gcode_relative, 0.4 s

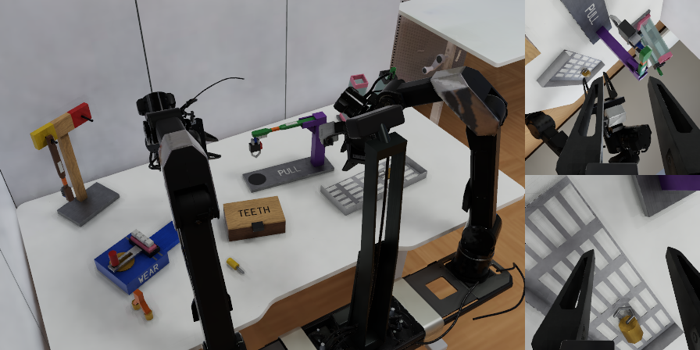R 322 -169 89, 43 10 -90, 82 -47 34, 54. L 401 149 190, 30 -75 -60, 73 -23 65, 35. Camera -504 504 922, 68 -36 -65, -48 -88 -1

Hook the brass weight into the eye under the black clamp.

T1 G91 G1 X-15.0 Y-39.0 Z-6.3 A-8.0 B10.1 C8.6 S54.2
T2 G91 G1 X0.0 Y0.0 Z0.0 A0.0 B0.0 C0.0 S36.5
